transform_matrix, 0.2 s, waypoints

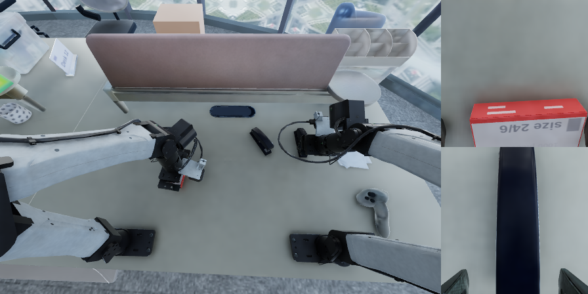R 318 -315 54, 37 -1 -93, -1 -100 1, 63. L 215 160 18, -6 2 -100, -99 13 7, 98. Camera 61 -2 554, 45 2 -89, 3 -100 -1
right matrix: 0.931 -0.010 0.365 0.318 -0.007 -1.000 -0.010 -0.315 0.365 0.007 -0.931 0.054; gripper: 0.063
left matrix: -0.135 -0.989 -0.065 0.215 -0.991 0.134 0.019 0.160 -0.010 0.067 -0.998 0.018; gripper: 0.098

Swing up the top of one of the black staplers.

right matrix: 0.940 -0.015 0.341 0.316 -0.013 -1.000 -0.008 -0.317 0.341 0.003 -0.940 0.048; gripper: 0.064
left matrix: -0.138 -0.989 -0.062 0.216 -0.990 0.136 0.022 0.163 -0.014 0.065 -0.998 0.018
